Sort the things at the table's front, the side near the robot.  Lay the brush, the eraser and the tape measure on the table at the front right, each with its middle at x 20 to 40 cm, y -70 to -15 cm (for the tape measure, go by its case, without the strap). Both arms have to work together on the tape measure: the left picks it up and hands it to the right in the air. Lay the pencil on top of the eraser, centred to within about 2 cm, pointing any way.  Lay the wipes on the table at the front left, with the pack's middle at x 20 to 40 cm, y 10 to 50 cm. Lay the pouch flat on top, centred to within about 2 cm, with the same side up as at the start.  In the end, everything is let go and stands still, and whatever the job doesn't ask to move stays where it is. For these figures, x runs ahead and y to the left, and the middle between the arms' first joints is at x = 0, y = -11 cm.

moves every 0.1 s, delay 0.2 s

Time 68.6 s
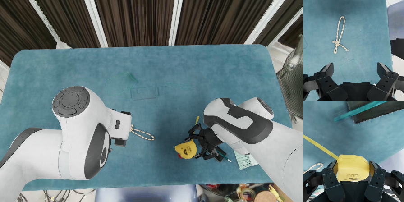C570 R543705273448581472547500412059e567560217 L469669279504600499486499401085e456551175

R496527510 L489496502501498505500
R495523511 L491496502501498504500
R495521511501502502490 L494497501501498503500
R496519511501502502490 L497498501
R496519510501502502490
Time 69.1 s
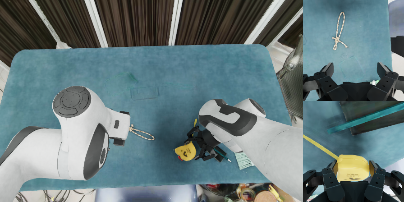C570 R544713272451581469550497414059e564564224 L466668280501600499487500401085e456552175

R496517510501503502490
R496516510501503502490
R496515510501503502490
R496514510501502502490
R495513510501502501490
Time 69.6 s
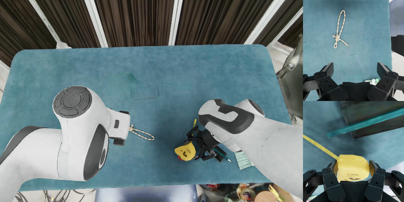C570 R544714273450581469550498414059e564566225 L466668280499600500488500401085e456552174

R495513510501502501490
R496512508501502501526
R498509505500501501526
R500505503500501501526
R500501501500501500518
